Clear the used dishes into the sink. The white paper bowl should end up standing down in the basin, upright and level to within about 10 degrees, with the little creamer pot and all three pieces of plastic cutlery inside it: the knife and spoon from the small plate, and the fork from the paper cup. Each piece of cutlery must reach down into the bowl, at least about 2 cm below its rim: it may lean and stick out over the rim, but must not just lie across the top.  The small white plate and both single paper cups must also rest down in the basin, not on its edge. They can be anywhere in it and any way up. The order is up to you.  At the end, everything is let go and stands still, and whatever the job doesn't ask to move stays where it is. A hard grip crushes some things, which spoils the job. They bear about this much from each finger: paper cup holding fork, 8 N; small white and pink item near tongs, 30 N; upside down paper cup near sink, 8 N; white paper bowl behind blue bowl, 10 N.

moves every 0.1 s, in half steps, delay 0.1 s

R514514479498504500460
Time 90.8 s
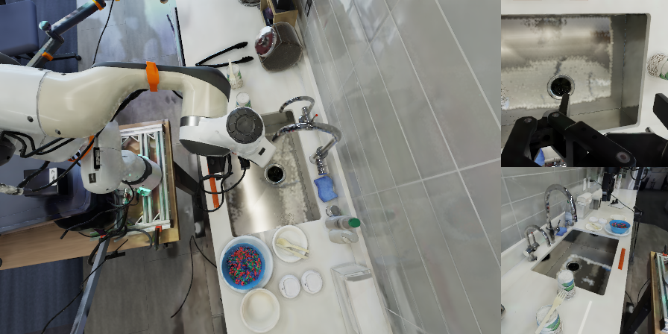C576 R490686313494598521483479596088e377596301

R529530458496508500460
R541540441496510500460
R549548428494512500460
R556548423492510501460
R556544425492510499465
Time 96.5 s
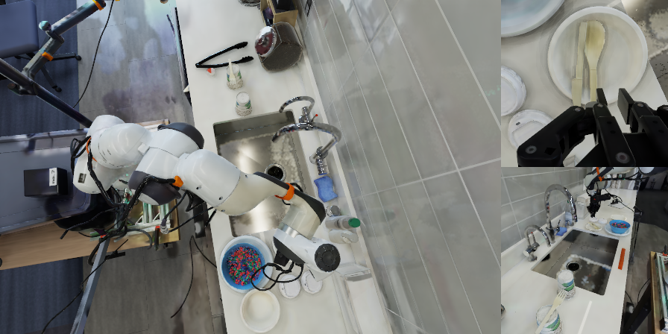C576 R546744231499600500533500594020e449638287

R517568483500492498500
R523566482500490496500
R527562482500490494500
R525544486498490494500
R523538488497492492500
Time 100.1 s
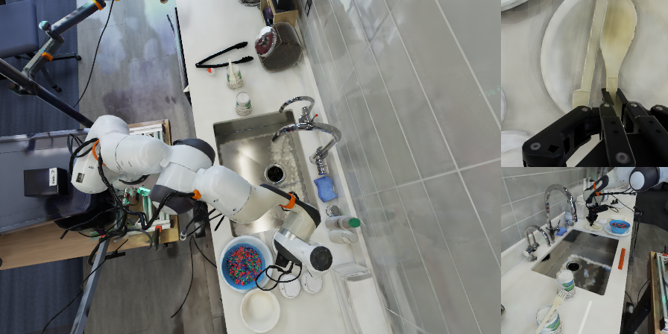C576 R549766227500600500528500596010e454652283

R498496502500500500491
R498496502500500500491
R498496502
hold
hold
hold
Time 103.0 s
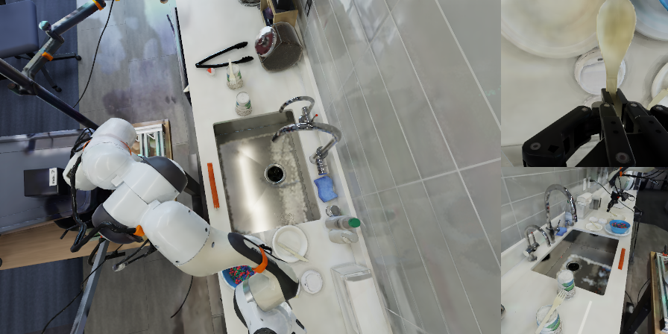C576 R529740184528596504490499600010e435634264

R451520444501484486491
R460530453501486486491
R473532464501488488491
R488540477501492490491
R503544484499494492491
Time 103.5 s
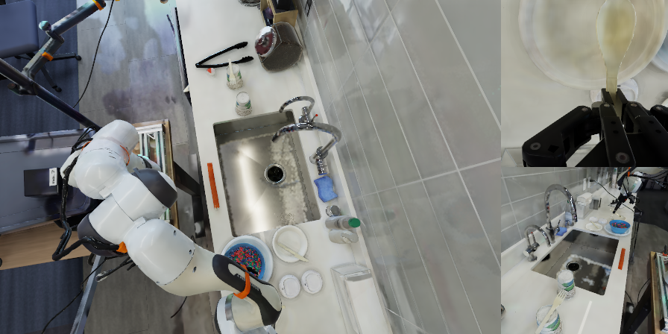C576 R519744176534594507482499598010e430635258

R511544489500496494491
R513540489
R513534489
R513530485
R511528483
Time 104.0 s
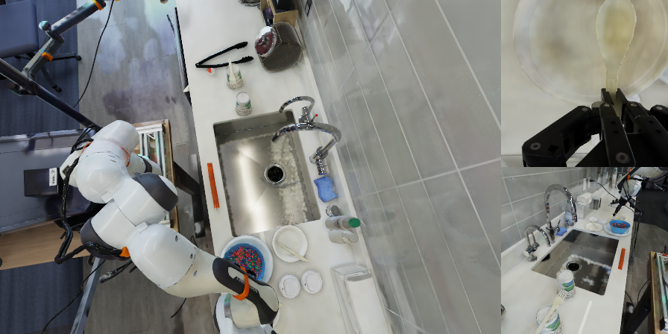C576 R518750177534594508480499598010e430637256

R511526483
R513526483500500494491
R513520483
R513516483
R513512483
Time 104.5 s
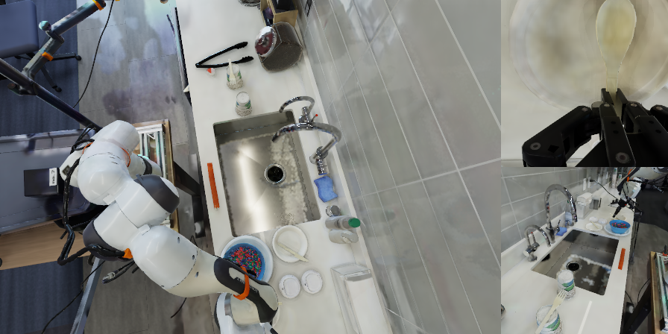C576 R518753177535594507480500598010e431638255

R513508485
R513508485
R513508485
R511508485
R511506487
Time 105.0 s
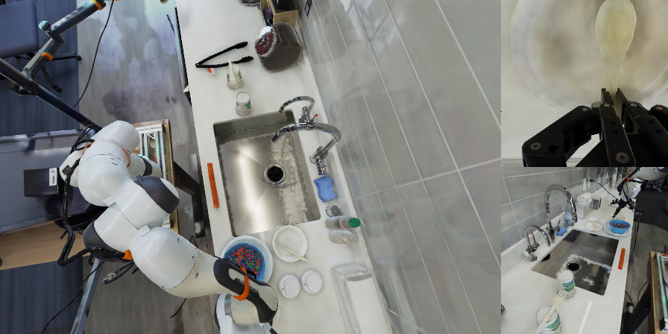C576 R519754176536593507480500598010e431639254

R509504489
R506502496
hold
hold
R498496502
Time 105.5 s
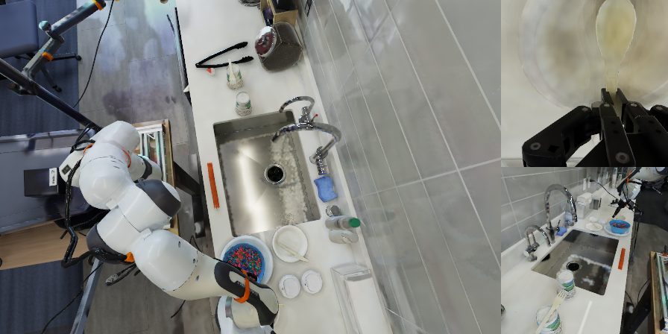C576 R520755174537593507480500598010e431641253

R498498502
R498498504
R496498504
R496498504
R496498504
R496498504
R496498504
R496498504502498502515
R496498504502498502515
R496498504502500502514
R498498502500500500505
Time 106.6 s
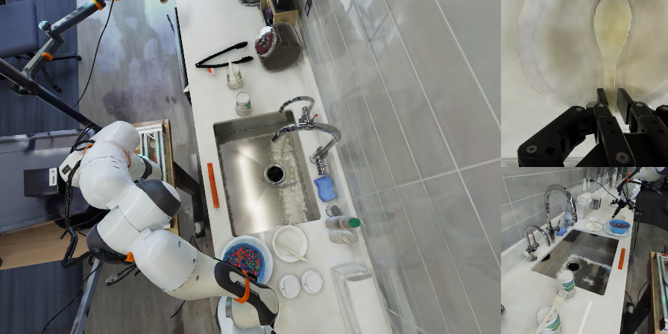C576 R520755175537593508480500598025e431641253

R498464502500502502500
R498428502500506504500
R506412520501514510500
R513410535501520516500
R521434561502526520500
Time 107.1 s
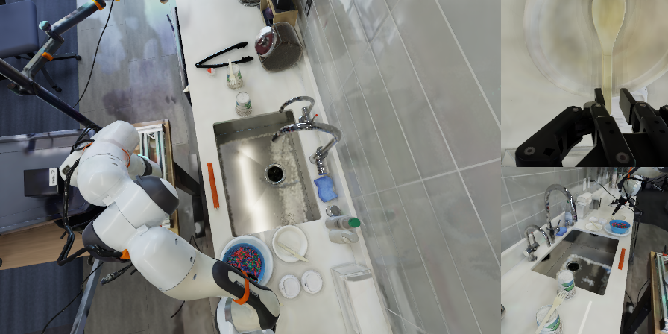C576 R522744175536593507484499599024e431637257

R524458580500528524500
R518480577500526522500
R516494577500528524500
R516502575500530524500
R511506569500528522500
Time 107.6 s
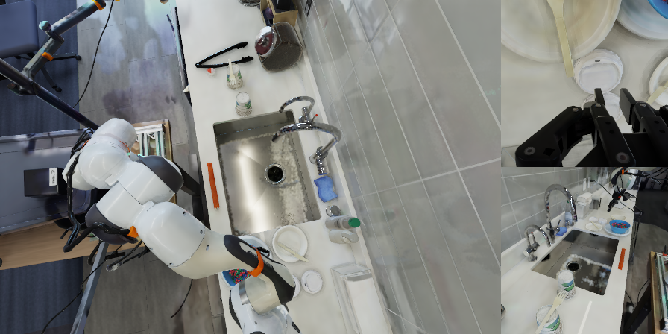C576 R530739190526596504500496600024e435632267

R516510573498530522500
R518514575498530522500
R517514569498528522500
R521518569498528522500
R523522564498530522500
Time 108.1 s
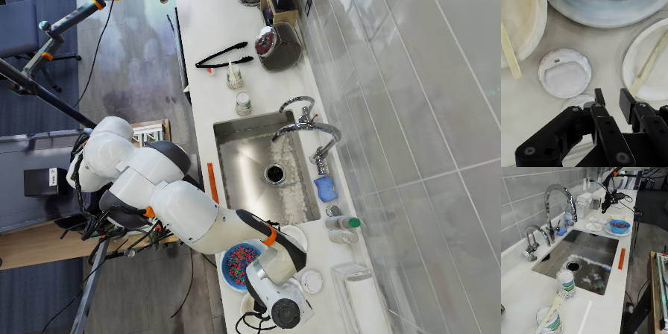C576 R536740206515599503517495598024e440632275

R524524556496528520500
R521522532495520516500
R520522521493518515500
R519520513495516512500
R519518511495516512500
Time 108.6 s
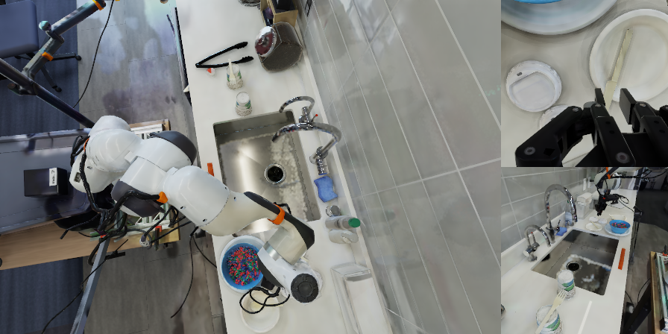C576 R540743217508600503530495595024e444634280

R519516511493512513500
R517516509493510511500
R516516505493510511500
R514514503493510509500
R512514501493508509500
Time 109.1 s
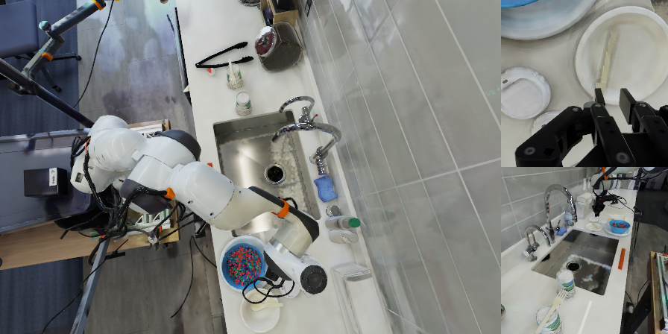C576 R542744221504600503536496593024e446636282

R512514501493508509500
R510512499493506509500
R510510495493506509500
R507510489492504507500
R505510488492502505500
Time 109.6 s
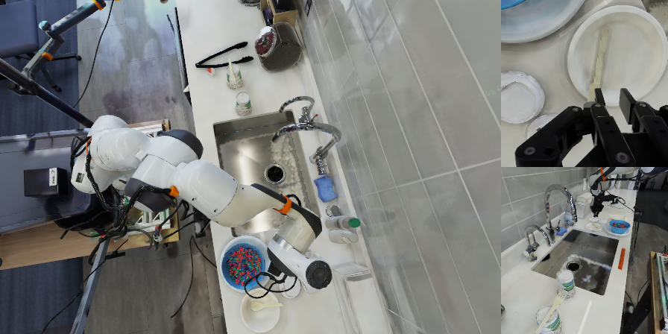C576 R543745223502600503539496592024e447637283

R503510486492502505500
R503508488492502505500
R503508490494502504500
R504506494
R504504498
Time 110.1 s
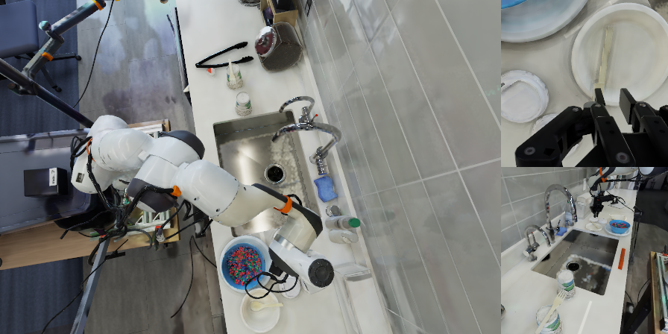C576 R543746222500600500539500592024e448639283

R502500498
hold
hold
hold
hold
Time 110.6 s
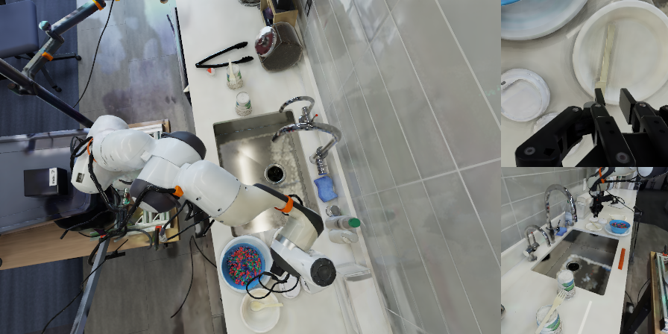C576 R544746221499600500540501592024e449641283

hold
R494528504502506500500
R491554509502514500500
R489574511500516498500
R493564509500514496500
R501558508500510494500
R505548508502508494500
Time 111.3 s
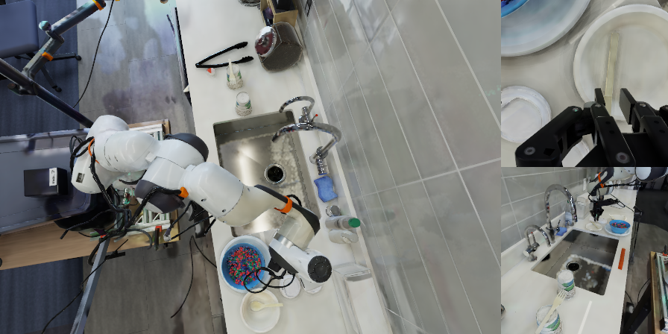C576 R541756222496600499546502589024e450643283

R507542508501506492500
R509538507503506492500
R511534507503504492500
R511530507503504492500
R513526507503504490500
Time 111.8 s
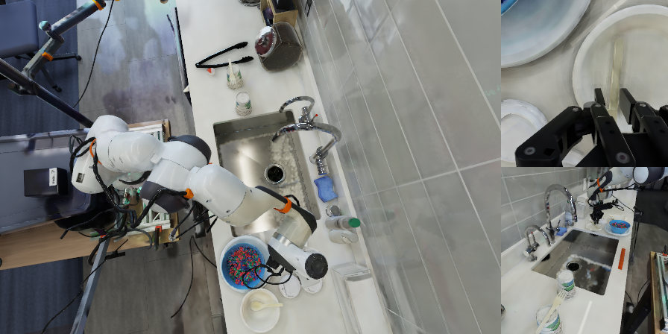C576 R540762222495600499547503588024e452646283

R515526507501504490500
R515526507501504490500
R513522507503504492500
R510516505503504492500
R512510505503504492500
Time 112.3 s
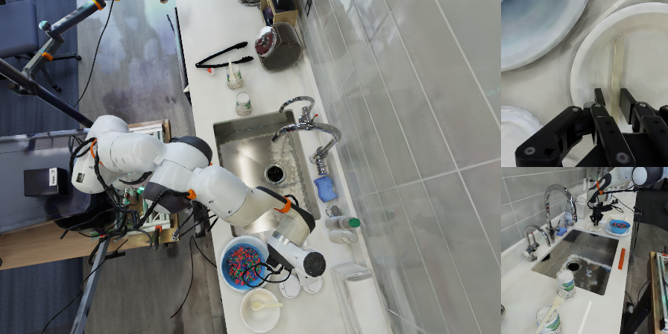C576 R540765222496600499548503588024e452648283

R514508505503504490500
R514506503503502490500
R514506503503502490500
R508506503502502494500
R502506502
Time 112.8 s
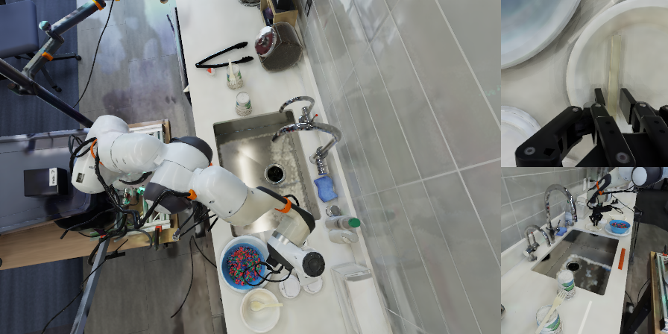C576 R542766223499600499549501587024e452648282

hold
hold
hold
hold
hold
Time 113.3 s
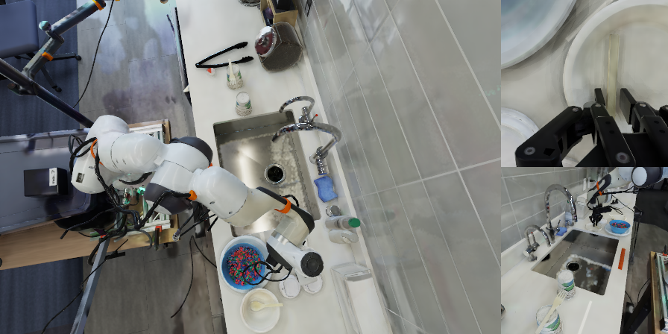C576 R542766223499600500550501587024e452648282

hold
R498498502
hold
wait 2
R498498502502500500476
R498496502502500500476
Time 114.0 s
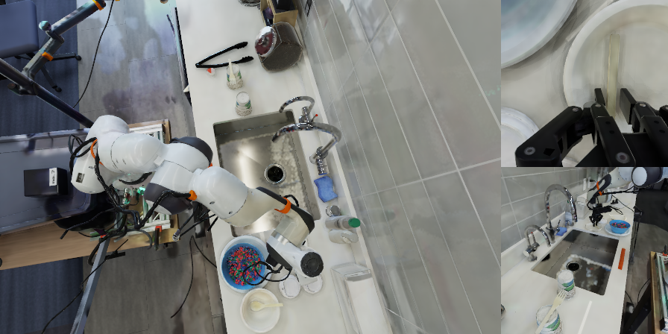C576 R542766223500600500549500587020e452648282

R498498500500500500480
R496498500500500500490
R498498500500500500492
R498498500500500500492
R500498500500500500492
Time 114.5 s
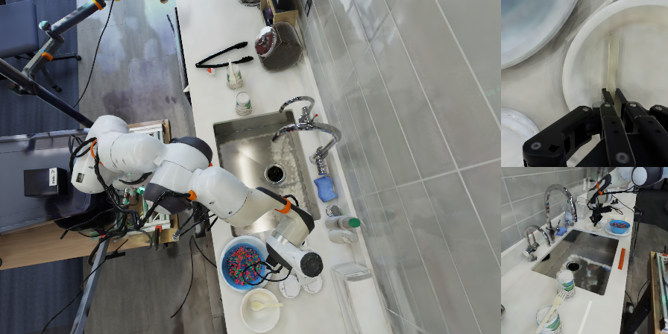C576 R542766223500600500549500587008e452647282

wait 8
R498462496500494498492
R497424492500490494492
R489400467499480488492
R478392446497470484492
R464412429497468484492
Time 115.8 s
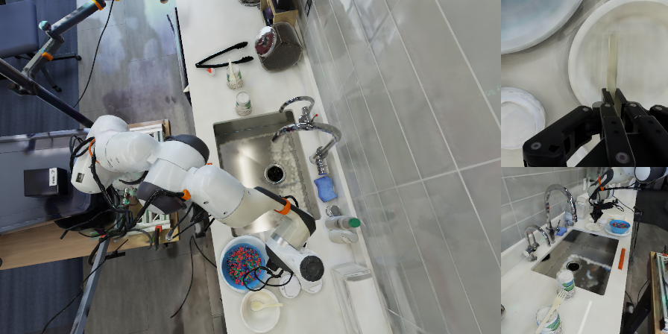C576 R543757220504600499543499590008e450643282

R458438423499468484492
R458458427499470486492
R460470429499470484492
R462474429499470484492
R462476431499472484492
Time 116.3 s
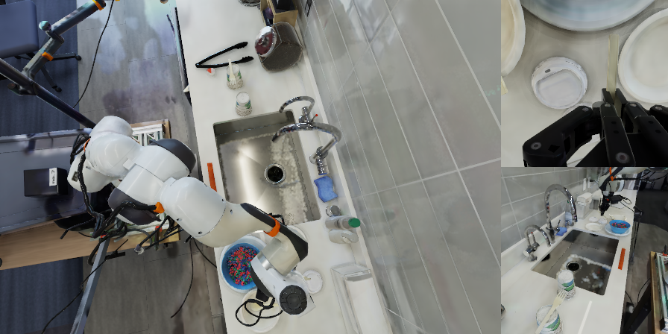C576 R535744203515599500522497598008e441633274

R458478429499472484492
R454482429499470482492
R452484432499470482492
R445494434497472482492
R441502436497472484492
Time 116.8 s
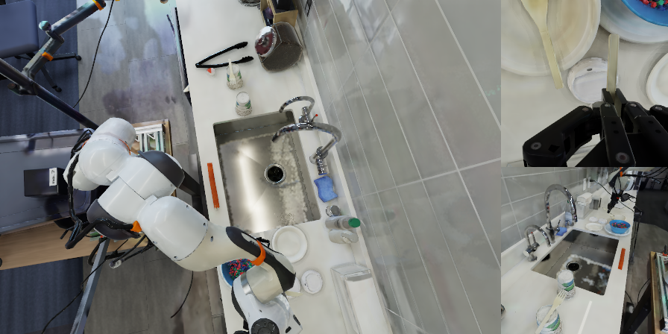C576 R526740188525597502502497600008e434631266

R439508443497472484492
R446524452499474484492
R455536459499476486492
R465538469499480488492
R482546479497486490492
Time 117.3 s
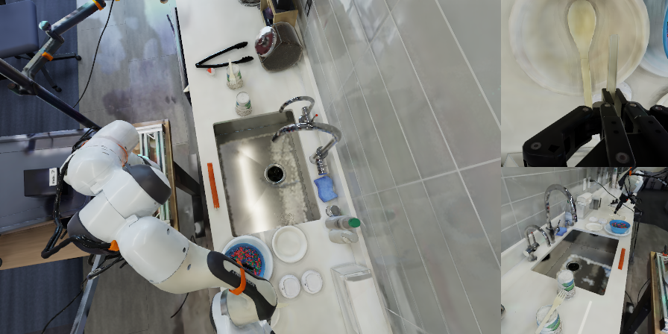C576 R514743178533594507485498599008e427630259

R497550486498492494492
R505552492498496496492
R509550491
R509544489
R507538487500500496492
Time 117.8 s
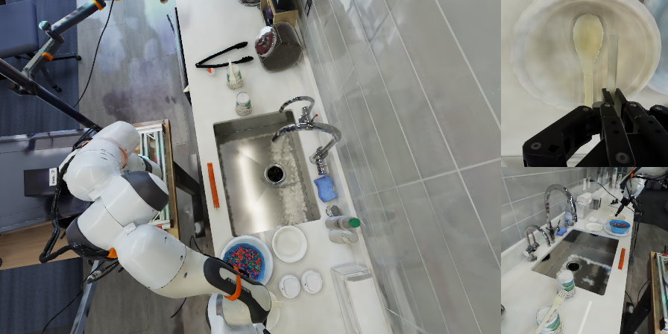C576 R513749178535593508480499598008e426632256

R507534485
R505534484
R505534484500500498492
R507530483
R509524485
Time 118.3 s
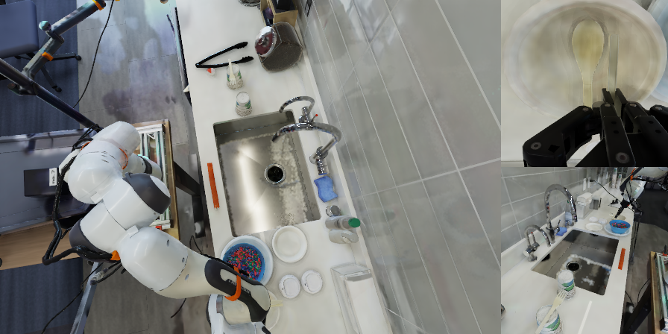C576 R512753179535593508479499598008e427634255

R511518483
R511516483
R511516483
R511516483
R509514483
R507512487
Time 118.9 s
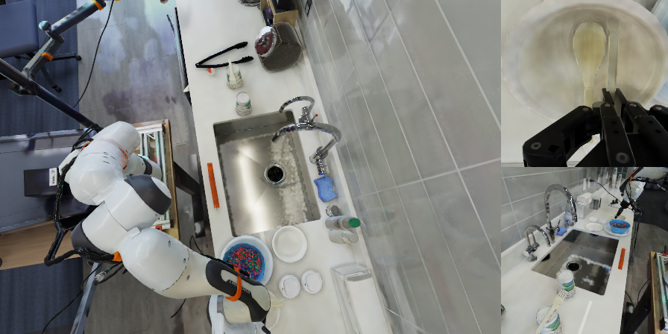C576 R513754178536593508480499598008e427635254

R505506490
R504502496
hold
hold
R496496502
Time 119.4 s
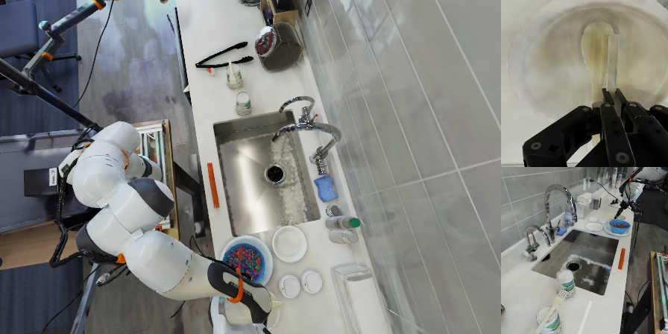C576 R514756176537593508480500598008e428637253

R496498502
R496498504
R496498504
R496498504
R496498504
R496498504
R496498504500498500516
R498498504500498500516
R498498504500500500515
R498498504500500500506
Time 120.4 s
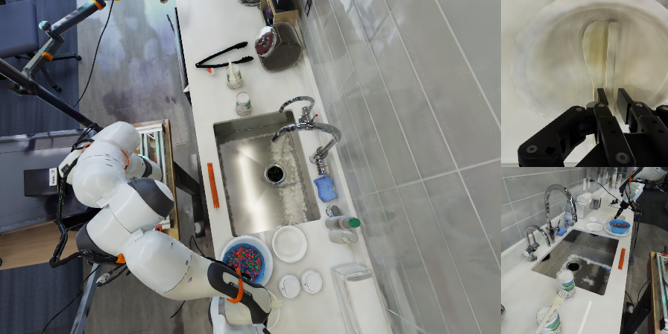C576 R514755176537593508480500598024e428636254

R498462506496500500500
R499428508494500502500
R506412526486500503500
R514410545480500506500
R518434571474502506500
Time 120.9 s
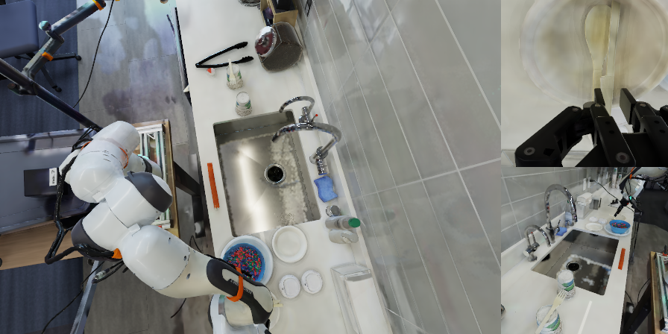C576 R516745177538593503479505598024e428632258

R519458587471502508500
R513478587473502510500
R509492590473502510500
R509498586471502508500
R508502582470502506500
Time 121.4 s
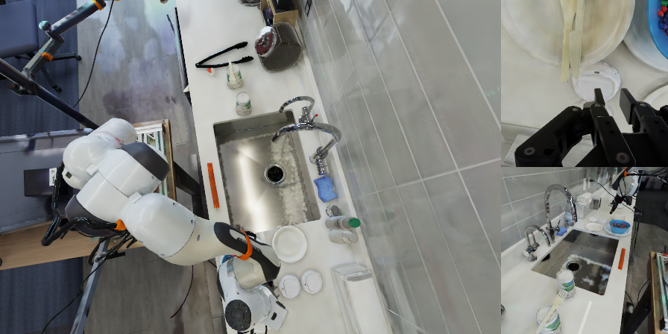C576 R523740193534593488478521595024e430623272

R509506584470502506500
R511510585468502506500
R513510583470502504500
R515512587470502504500
R517516587470500502500
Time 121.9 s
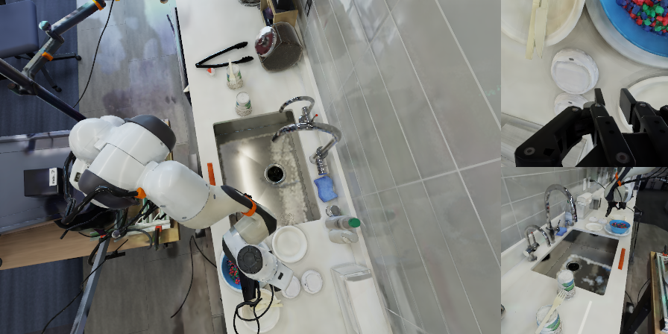C576 R526743209530591471477537590024e435621288

R518518581470500502500
R520526581470500502500
R522532579468500503500
R526532574468500503500
R528534574466498503500
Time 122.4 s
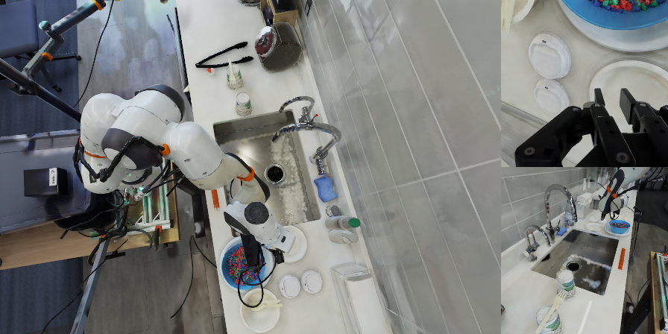C576 R528746227528586457477550583024e440624310

R528532572466498503500
R527530566468498503500
R524524544474498500500
R521522534476500500500
R516520525480500500500
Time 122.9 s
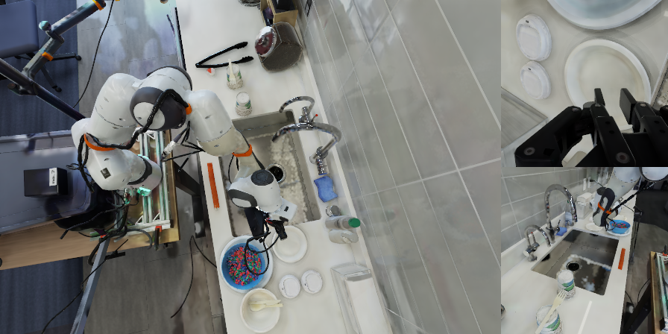C576 R531749241527579444474561574024e443634332

R516518523482500499500
R514520525484500501500
R514518523486500501500
R512518521488502501500
R509520517490502501500
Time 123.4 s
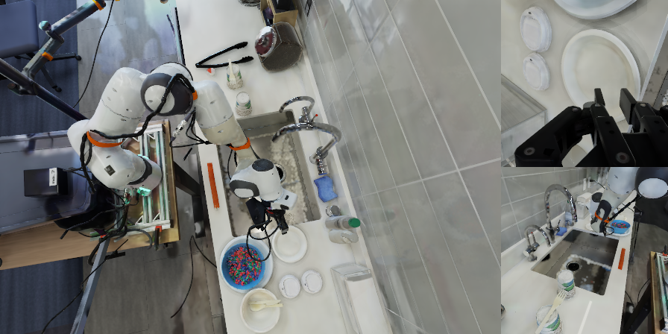C576 R532750245527574438474568569024e443641342

R509520517492502503500
R509520517492502503500
R509518515492502503500
R511518509494502502500
R510518505
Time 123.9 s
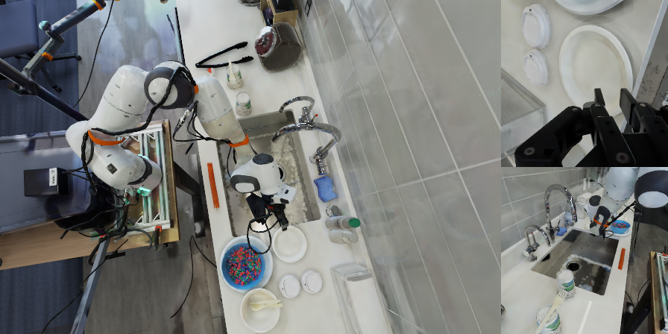C576 R533751248527571435473570566024e442645347

R508516501
R510516501
R510516501
R510514503
R506512502
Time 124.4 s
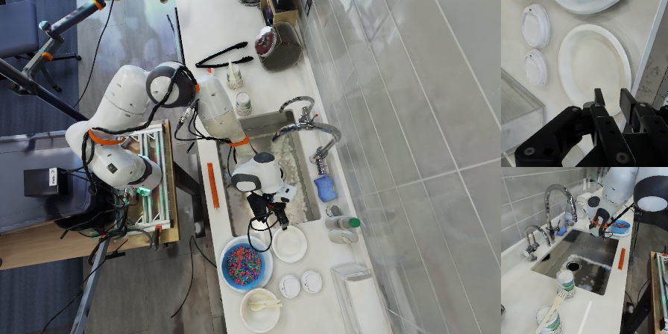C576 R533752248526571434473571565024e442647348

R504508500
R500506500
hold
hold
hold
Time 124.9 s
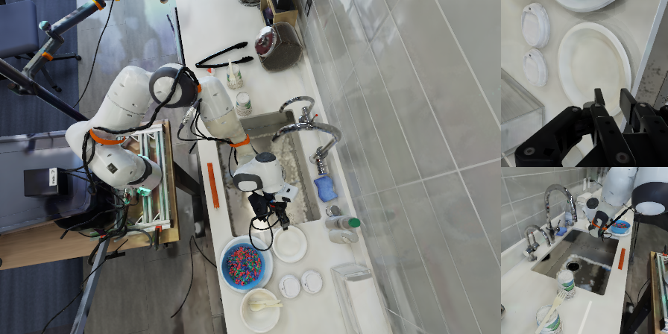C576 R534753248526570434473571565024e442649349

hold
R500530498502500500540
R502560494502502500540
R504558494502500500540
R509568487500500498530
R513576483498498496521
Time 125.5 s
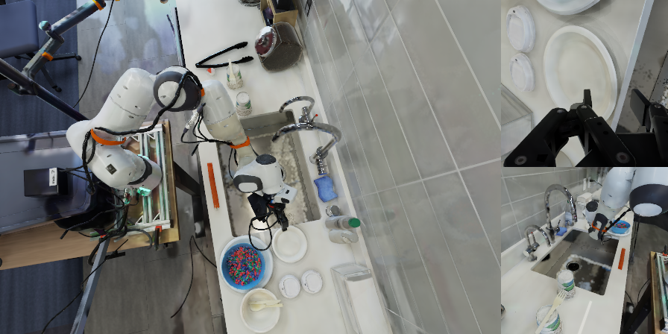C576 R533761248523572435473569567056e445652347

R515560485496498494511
R515546487496496494500
R515530491496496494500
R514524495498496494500
R514522497498496494500
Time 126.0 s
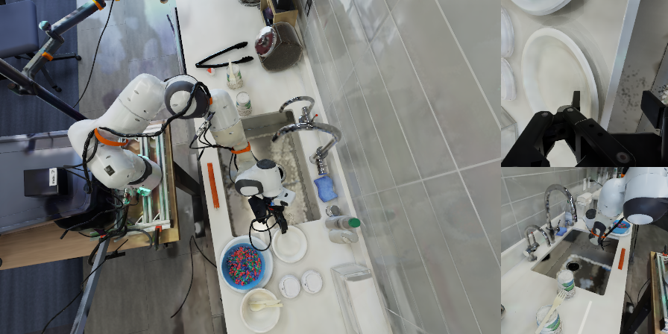C576 R533771247523572434473570567068e448659346

R512514495498496494500
R512508495498498494500
R505502508
R500500522
R493498533
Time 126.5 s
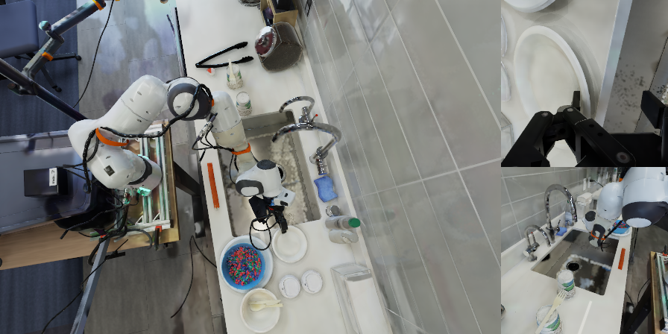C576 R533773248524572434474570567068e448661347

R487496541
R479496544
R473496544
R474496532
R477496518
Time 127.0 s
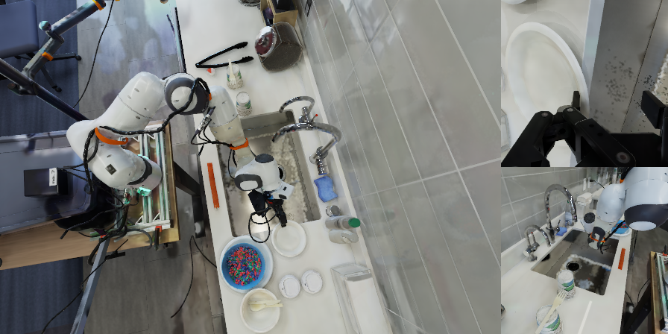C576 R533773256525572435474570567068e445661350

R489466487
R501438460
R503440462
R498454474
R491474493
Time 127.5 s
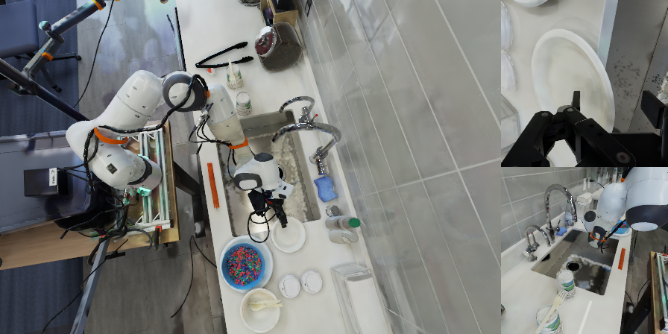C576 R534768252526570433476572565068e444660352

R488486501502496506500
R488488503502496506500
R486488503502496506500
R488490503
R492492503
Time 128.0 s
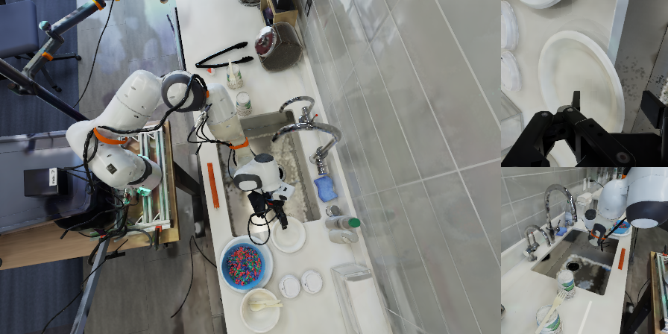C576 R533766252526570434475571566068e445658351

R496496504
hold
hold
R500504500
R502504498
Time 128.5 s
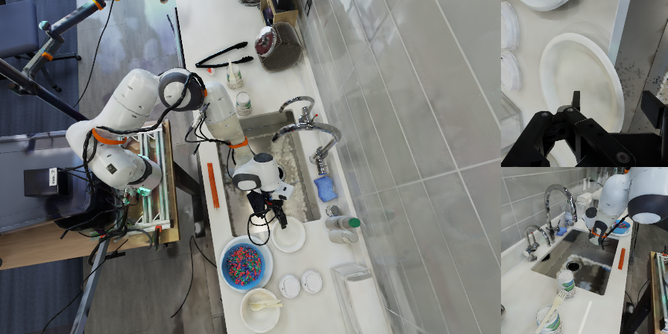C576 R532765252525571435473570566068e444655350

R502504498
R504502498
R504502498
R504500498
R504500498
R504500498
R506500504498500498460
R511500507498500498460
R515500513498500498460
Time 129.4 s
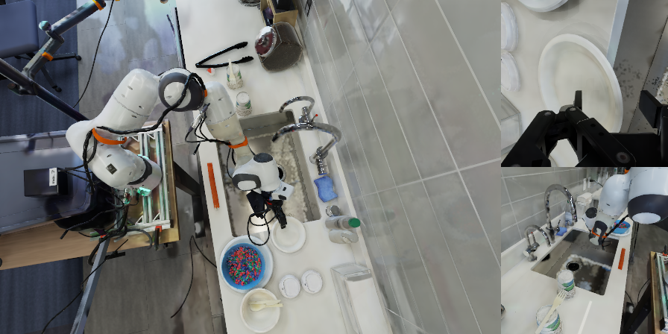C576 R532766252525571435473570566054e444655350

R517502517498500498460
R515502517498502500460
R509502513498502500466
R507502508498502500476
R502502504496502498486
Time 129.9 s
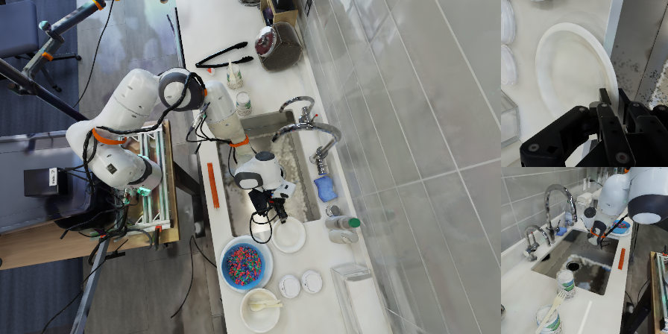C576 R534766255526572435473570566008e444655350

R500502502496502500492
R500502502496502500492
R500502502496502500492
hold
hold
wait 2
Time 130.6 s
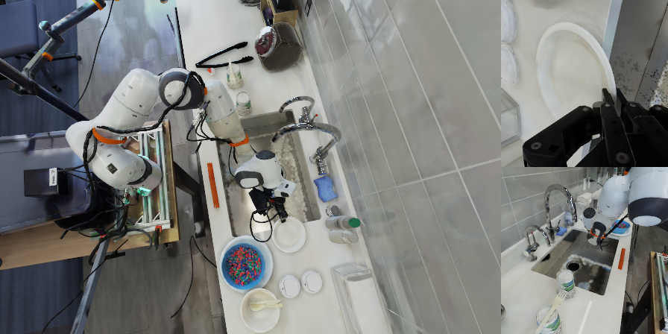C576 R535766255526571434473571565008e444656351

hold
hold
hold
hold
R496468502
R490436505
